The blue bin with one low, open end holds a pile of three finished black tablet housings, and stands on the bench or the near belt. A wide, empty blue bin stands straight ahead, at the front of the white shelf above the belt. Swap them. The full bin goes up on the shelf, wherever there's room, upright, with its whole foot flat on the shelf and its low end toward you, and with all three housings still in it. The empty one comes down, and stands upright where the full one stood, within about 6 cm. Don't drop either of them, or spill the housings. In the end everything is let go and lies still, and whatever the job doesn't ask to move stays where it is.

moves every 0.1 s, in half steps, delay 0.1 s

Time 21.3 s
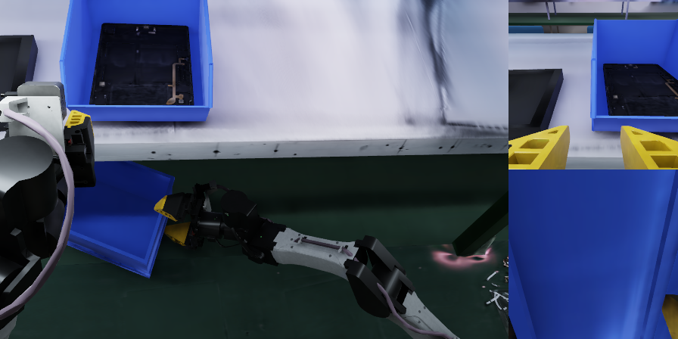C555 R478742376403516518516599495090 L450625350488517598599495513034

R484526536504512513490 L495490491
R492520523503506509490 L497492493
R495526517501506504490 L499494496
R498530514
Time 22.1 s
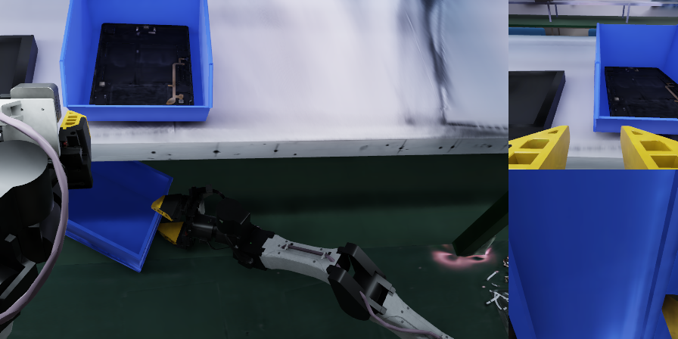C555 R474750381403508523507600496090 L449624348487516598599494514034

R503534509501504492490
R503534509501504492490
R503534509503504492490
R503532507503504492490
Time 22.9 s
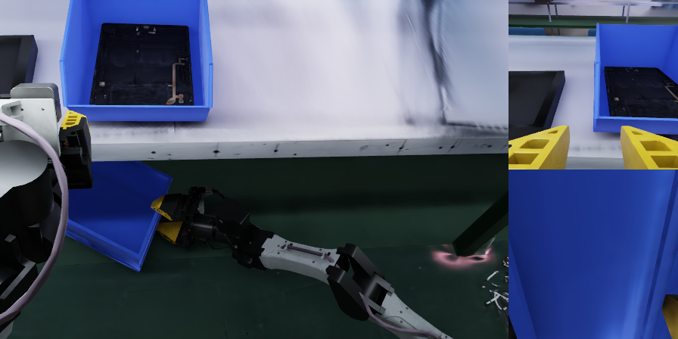C555 R474750381403507522506600496090 L449624348487516598599494514034

R505530505501504494490
R505530505501504492490
R503510507501504494490
R503490507501504494490
R498482510503506494490
R496476512503508494490
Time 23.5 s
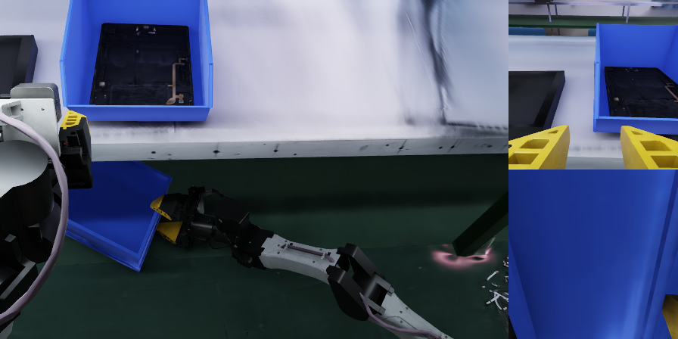C555 R474750381403508523507600495090 L449624348487516598599494514034

R493478515505508497490
R491484517504510501490
R493494515502510502490
R498502512502508502490
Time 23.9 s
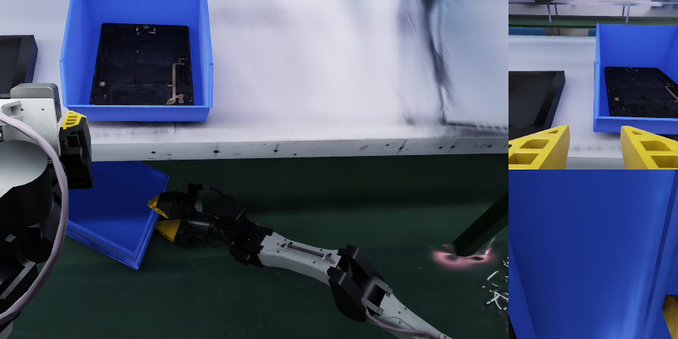C555 R473749382403511524510599496090 L449624348487516598599494514034

R500506510500508502490
R501508508500508502490
R501514508500506500490
R501518508500506500490
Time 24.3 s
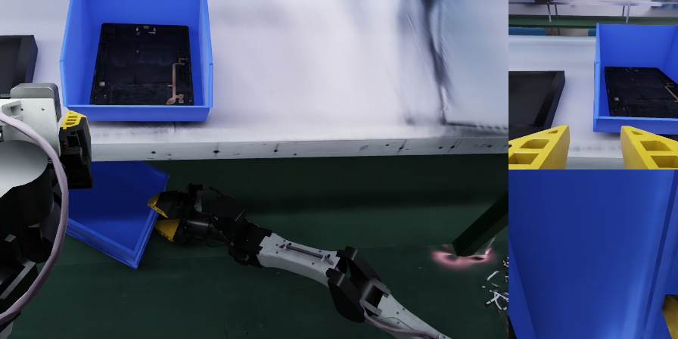C555 R472749383404509525509600496090 L449624348487516598599494514034

R501516506500506498490
R501518504500506498490
R501518504
R503516507500506498490
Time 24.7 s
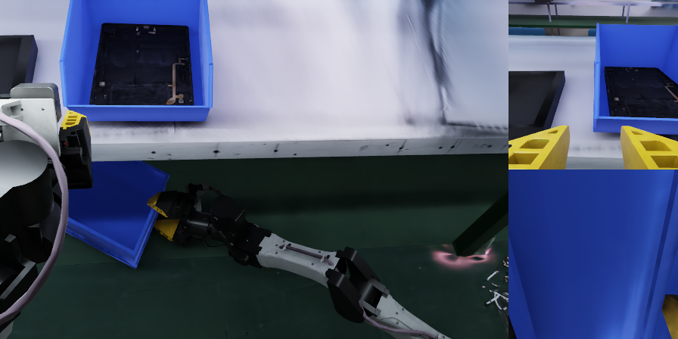C555 R472749383404509525508600496090 L449624348487516598599494514034

R503516507500506498490
R503518507500506498490
R503518507500506498490
R501516504500506498490
R501516504500506498490
R503518507500506498490
R503518507500506498490
R503510507500506498514
R501504504501506496505
R501502504
R499500494492498499500
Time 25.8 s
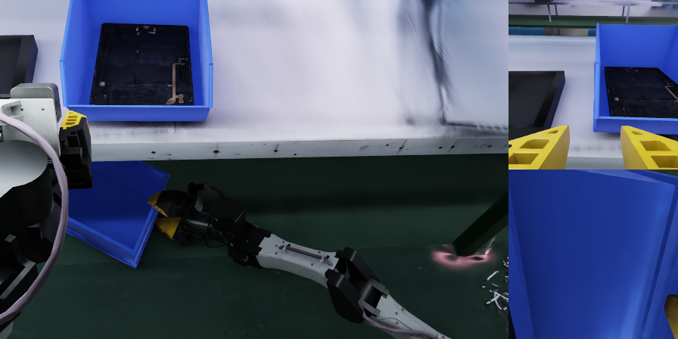C555 R472750385405509529509600501093 L449624348487516598599494514034

R500500486488494502500
R503500482486492502500
R510502479484492501500
R514502476482492501500
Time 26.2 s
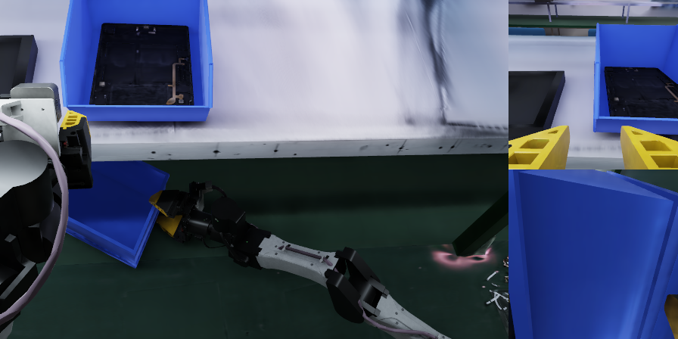C555 R473750386406507532509600504093 L449624348487516598599494514034

R523496471482490499500
R530494468482488499500
R542488466480488499500
R552482466480488499500
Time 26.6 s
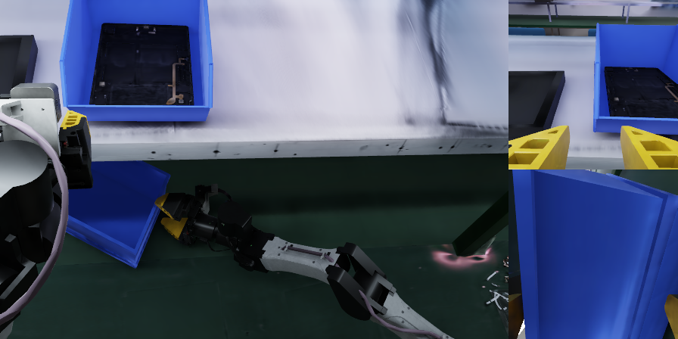C555 R477750384406507533509600504094 L449624348487516598599494514034

R558470467482488499500
R559452465484488501500
R555436465483488503500
R549422462485486506500
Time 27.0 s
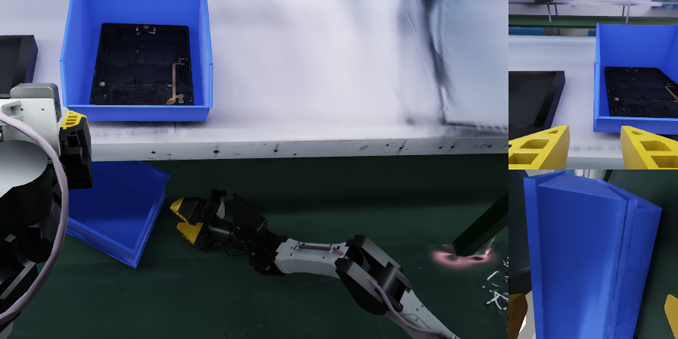C555 R487751382407511534513599502094 L449624348487516598599494514034

R538412464486486510500
R532412465488486510500
R521432469486486510500
R513452472487486508500
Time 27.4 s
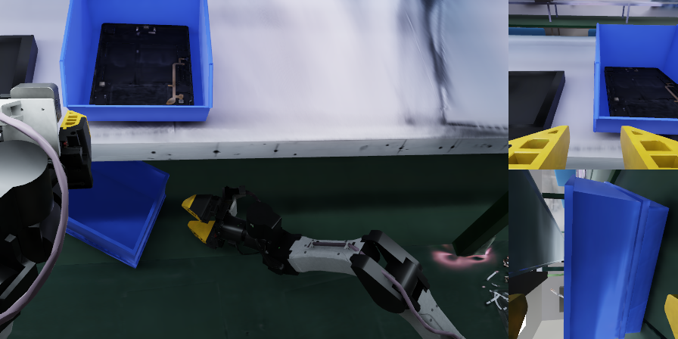C555 R492744381407511534512599502094 L449624348487516598599494514034

R507464473485486506500
R507470473485486506500
R507468473485486506500
R507468473485486506500
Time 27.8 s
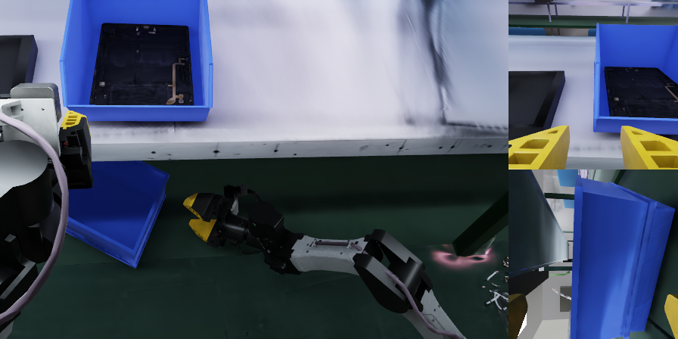C555 R493743380407510534512599503094 L449624348487516598599494514034

R504466478487486508500
R501470484488490508500
R500488490491494505500
R499504492492496501500
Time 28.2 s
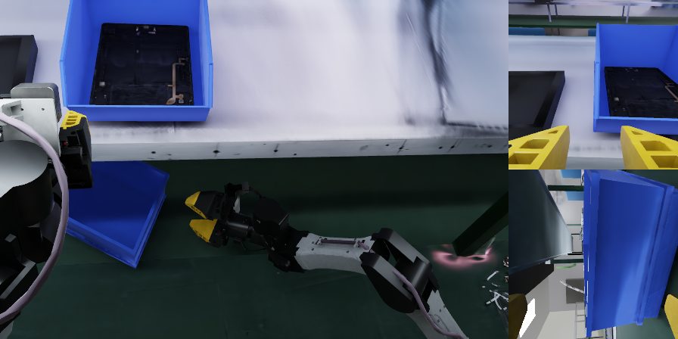C555 R494737378405509529509600499094 L450624348487516598599494514034

R501510496
R500506498
hold
hold
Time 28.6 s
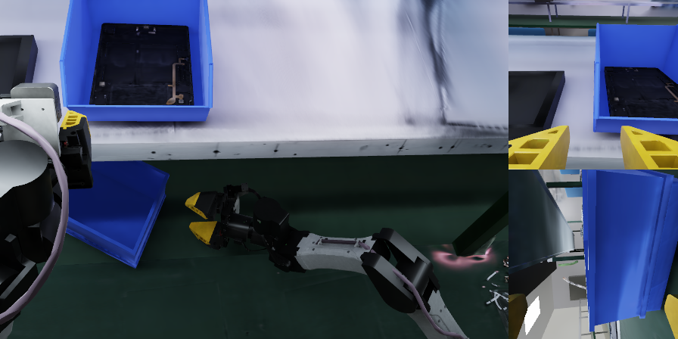C555 R494738377404509527508600496094 L450624348487516598599494514034

hold
hold
hold
hold
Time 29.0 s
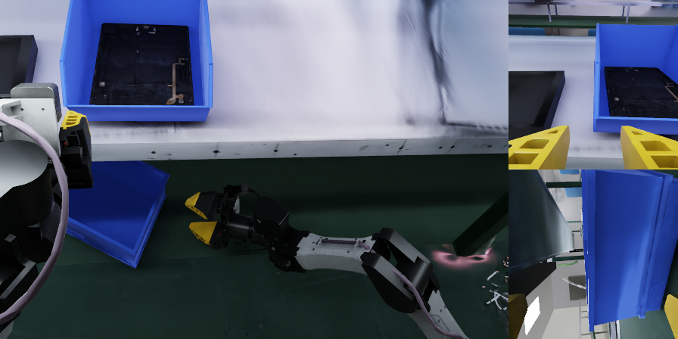C555 R494738377404509527509600496094 L450624348487516598599494514034

hold
hold
hold
hold
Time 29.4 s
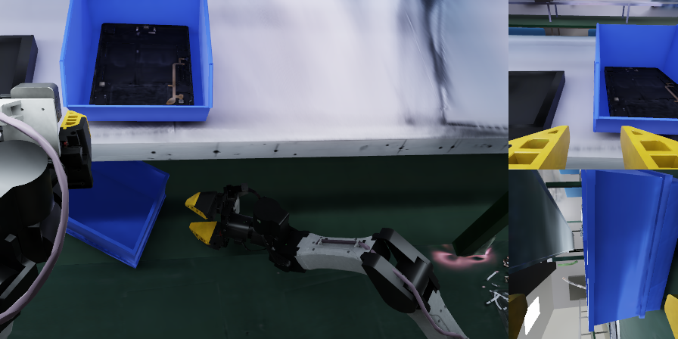C555 R494738377404510527509600496094 L450624348487516598599494514034

hold
hold
hold
hold
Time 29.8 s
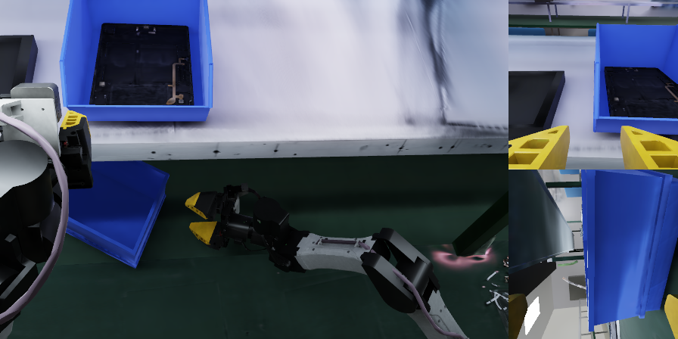C555 R494738377404510527509600496094 L450624348487516598599494514034

done
